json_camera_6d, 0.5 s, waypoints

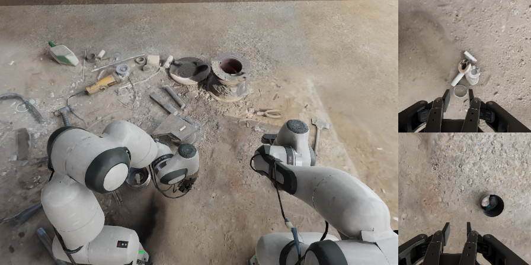R 309 176 1062, -1 56 83, 100 4 -2, 34. L -46 263 1194, -1 56 83, 54 -70 47, 39. Camera 1170, -2 -53 -85
{"right": {"position": [0.309, 0.176, 1.062], "rotation": [0.038, -0.830, 0.557, 0.999, 0.035, -0.015], "gripper": 0.034}, "left": {"position": [-0.046, 0.263, 1.194], "rotation": [-0.843, -0.452, 0.292, 0.537, -0.698, 0.473], "gripper": 0.039}}

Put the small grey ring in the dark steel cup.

{"right": {"position": [0.309, 0.176, 1.062], "rotation": [0.036, -0.830, 0.557, 0.999, 0.035, -0.013], "gripper": 0.035}, "left": {"position": [-0.046, 0.269, 1.206], "rotation": [-0.843, -0.451, 0.293, 0.538, -0.698, 0.473], "gripper": 0.040}}
